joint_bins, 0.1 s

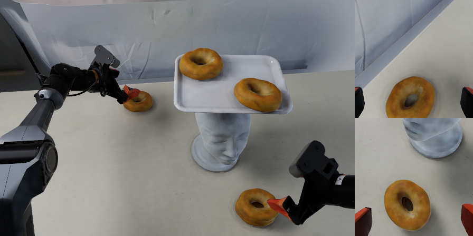R joints -3 55 -31 36 55 -69, 202 -224 167, 41 40 -82, 68 -74 -2, 99. L joints 3 138 -119 -59 54 82, 586 145 136, 51 -62 -60, -79 -62 -4, 99. Camera -17 33 727, 61 -5 -79, -8 -100 0

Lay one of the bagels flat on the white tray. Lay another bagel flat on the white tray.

128 129 132 130 125 122 255 129 132 125 126 130 131 255
